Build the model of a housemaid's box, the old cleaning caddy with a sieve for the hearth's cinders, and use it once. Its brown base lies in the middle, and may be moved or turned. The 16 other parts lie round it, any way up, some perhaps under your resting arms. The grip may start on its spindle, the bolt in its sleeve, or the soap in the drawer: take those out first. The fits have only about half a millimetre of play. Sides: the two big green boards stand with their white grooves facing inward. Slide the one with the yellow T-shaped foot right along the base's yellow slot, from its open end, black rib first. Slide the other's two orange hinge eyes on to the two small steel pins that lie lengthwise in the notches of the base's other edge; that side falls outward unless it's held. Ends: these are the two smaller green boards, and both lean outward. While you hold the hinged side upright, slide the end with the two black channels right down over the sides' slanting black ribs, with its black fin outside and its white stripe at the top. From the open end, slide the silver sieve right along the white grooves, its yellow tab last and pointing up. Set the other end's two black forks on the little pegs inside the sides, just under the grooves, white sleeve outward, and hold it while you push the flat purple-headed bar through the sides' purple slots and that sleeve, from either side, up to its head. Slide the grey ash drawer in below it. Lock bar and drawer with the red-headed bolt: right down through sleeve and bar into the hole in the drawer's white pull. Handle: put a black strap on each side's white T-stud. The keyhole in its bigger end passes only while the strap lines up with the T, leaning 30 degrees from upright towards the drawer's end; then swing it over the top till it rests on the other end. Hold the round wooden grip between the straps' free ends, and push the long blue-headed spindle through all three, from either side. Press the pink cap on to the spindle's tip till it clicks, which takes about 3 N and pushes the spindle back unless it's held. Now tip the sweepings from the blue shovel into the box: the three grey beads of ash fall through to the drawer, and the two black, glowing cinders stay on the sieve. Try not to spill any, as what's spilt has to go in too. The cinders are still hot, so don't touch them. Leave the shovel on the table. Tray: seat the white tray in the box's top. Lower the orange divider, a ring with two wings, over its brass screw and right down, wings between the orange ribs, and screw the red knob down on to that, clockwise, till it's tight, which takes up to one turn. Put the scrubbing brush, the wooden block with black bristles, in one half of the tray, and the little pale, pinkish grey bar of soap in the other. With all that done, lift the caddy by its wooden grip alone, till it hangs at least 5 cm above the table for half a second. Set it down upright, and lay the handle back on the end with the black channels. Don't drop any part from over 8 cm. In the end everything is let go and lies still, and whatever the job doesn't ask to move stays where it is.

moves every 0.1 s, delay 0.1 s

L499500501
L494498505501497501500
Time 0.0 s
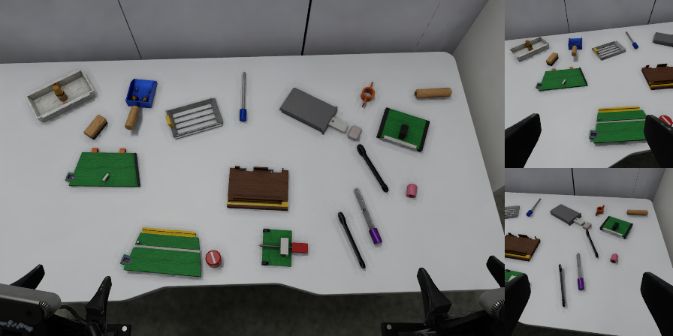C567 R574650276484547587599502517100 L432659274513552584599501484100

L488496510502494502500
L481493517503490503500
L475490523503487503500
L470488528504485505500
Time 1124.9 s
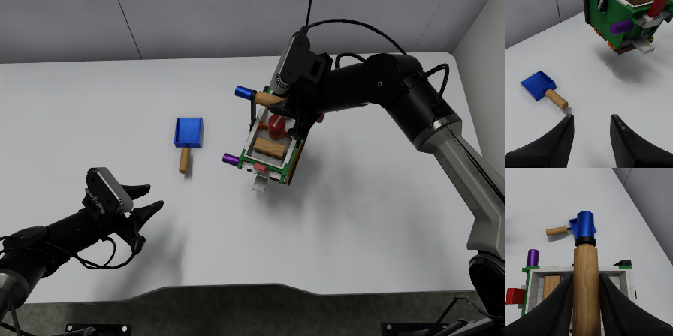C567 R509646343438572530535492593022 L455678313564553556566500425034

hold
hold
hold
hold
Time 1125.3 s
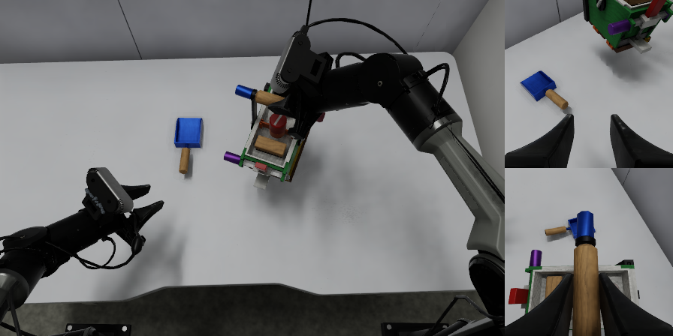C567 R509646343438572530535491593022 L455678313564553556566500425034

hold
hold
hold
hold
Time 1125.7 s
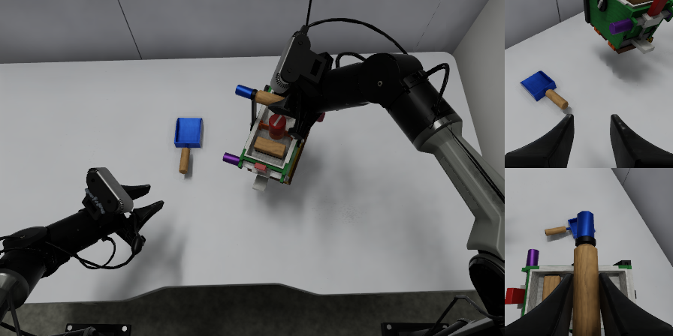C567 R509646343438572530535491593022 L455678313564553556566500425034

hold
hold
hold
hold
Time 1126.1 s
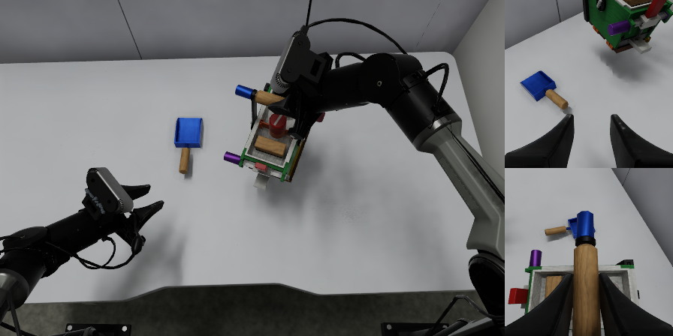C567 R509646343438573530535491593022 L455678313564553556566500425034

hold
hold
hold
hold
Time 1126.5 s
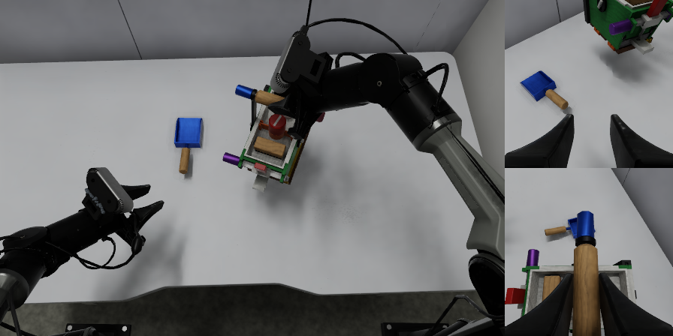C567 R509646343438573530535491593022 L455678313564553556566500425034

hold
hold
hold
hold
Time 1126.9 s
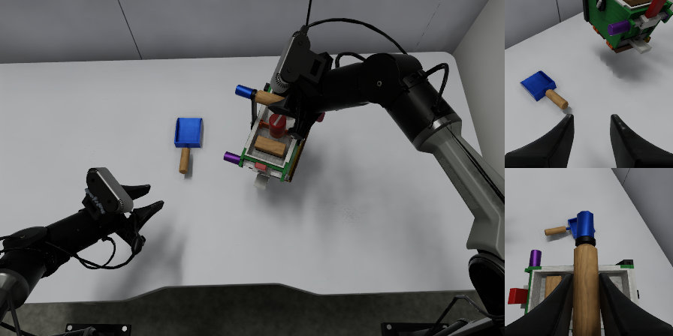C567 R509646343438573530535491593022 L455678313564553556566500425034

hold
hold
hold
hold
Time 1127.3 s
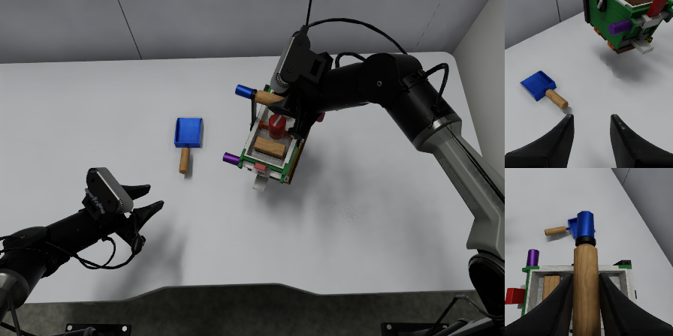C567 R509646343438573530535491593022 L455678313564553556566500425034

hold
hold
hold
hold
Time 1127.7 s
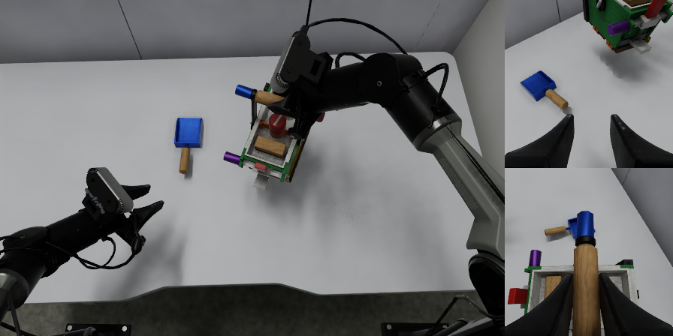C567 R509646343438573530535491593022 L455678313564553556566500425034

hold
hold
hold
hold
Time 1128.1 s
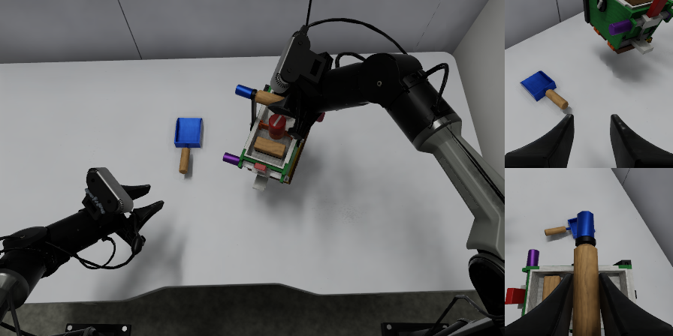C567 R509646343438572530535491593022 L455678313564553556566500425034

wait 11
R500509500
R500518501
R501526501
R501529501
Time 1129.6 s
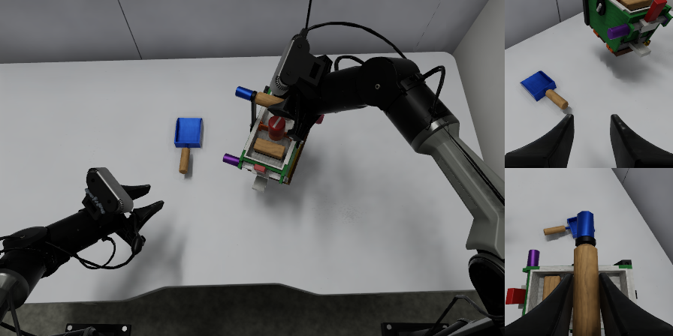C567 R509649343438572530536492593022 L455678313564553556566500425034

R501529501
R501529501
R501529501
R501527501
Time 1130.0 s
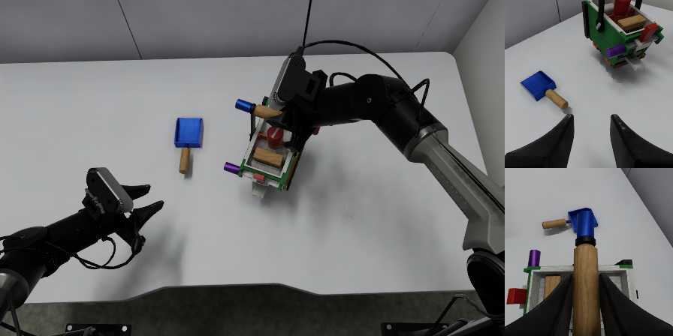C567 R509658343438572530535491593022 L455678313564553556566500425034

R501520501
R502516500
R502513499
R502512499
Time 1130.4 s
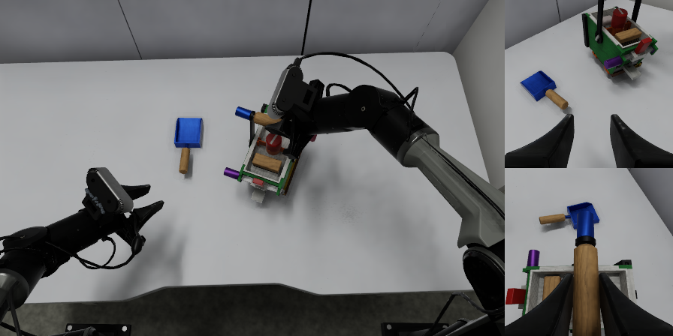C567 R509664343438572531535491593022 L455678313564553556566500425034

R502513499
R502514498
R502514498
R502512497
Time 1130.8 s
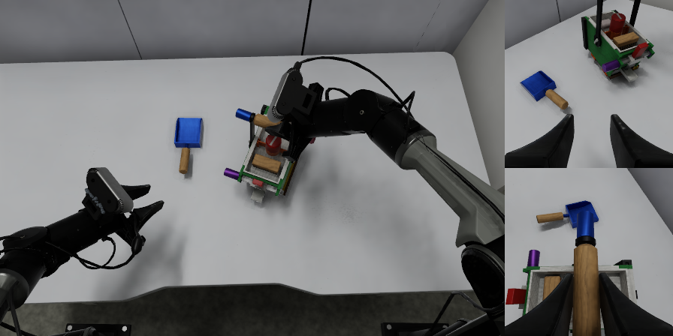C567 R509667344437571531536490593022 L455678313564553556566500425034

R502512497
R502512497
R502512496
R502511496
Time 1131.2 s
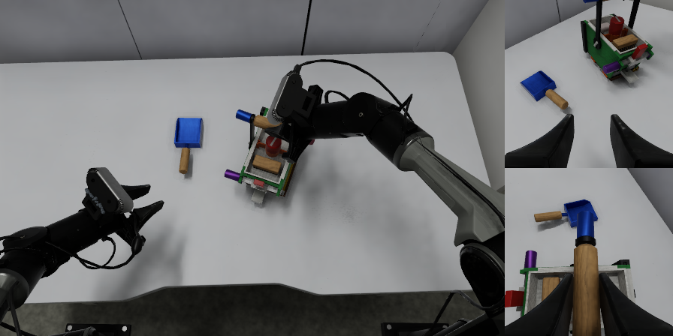C567 R509668344437571532536490593022 L455678313564553556566500425034

R502510495497499499490
R502509495497498499490
R502509494497498499490
R502509494497498499490
